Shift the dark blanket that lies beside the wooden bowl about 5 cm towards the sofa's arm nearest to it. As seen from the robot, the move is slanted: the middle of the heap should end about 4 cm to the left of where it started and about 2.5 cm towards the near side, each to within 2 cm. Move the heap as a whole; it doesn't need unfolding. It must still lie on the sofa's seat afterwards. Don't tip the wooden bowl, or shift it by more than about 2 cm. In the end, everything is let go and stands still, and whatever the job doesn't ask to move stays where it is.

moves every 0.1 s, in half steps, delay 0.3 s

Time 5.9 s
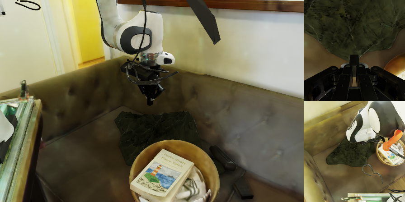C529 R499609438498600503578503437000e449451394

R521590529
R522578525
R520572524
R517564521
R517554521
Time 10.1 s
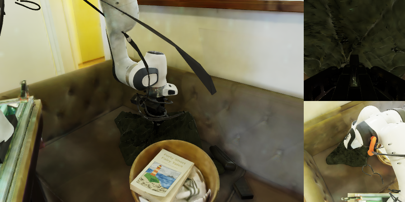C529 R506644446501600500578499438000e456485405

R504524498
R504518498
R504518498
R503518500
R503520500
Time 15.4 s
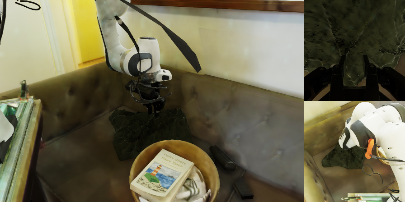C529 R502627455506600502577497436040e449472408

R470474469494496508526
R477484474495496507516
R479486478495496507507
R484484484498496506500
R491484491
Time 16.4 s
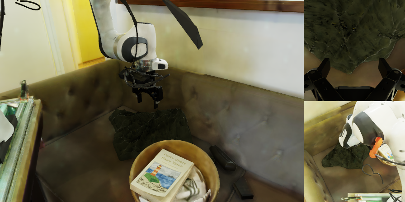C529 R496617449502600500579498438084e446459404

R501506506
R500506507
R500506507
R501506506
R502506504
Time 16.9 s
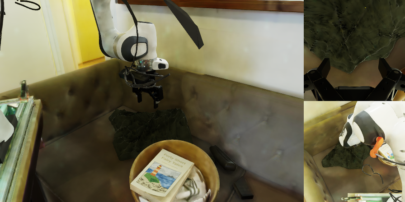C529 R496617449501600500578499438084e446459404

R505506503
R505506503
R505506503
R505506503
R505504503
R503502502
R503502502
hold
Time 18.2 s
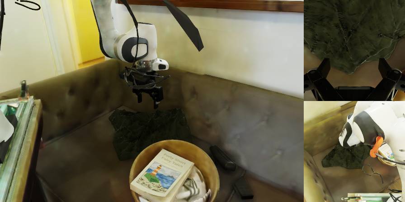C529 R496617450501600500578499438084e447460404

hold
hold
hold
hold
hold
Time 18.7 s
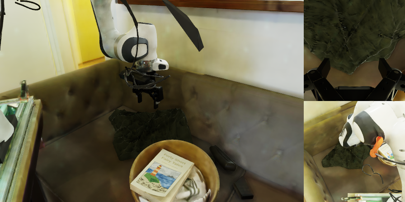C529 R496617450501600500578499438084e447460404

hold
hold
hold
hold
hold
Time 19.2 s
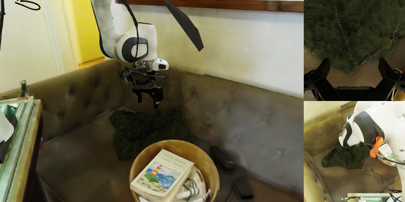C529 R496617450501600500578499438084e447460404

done
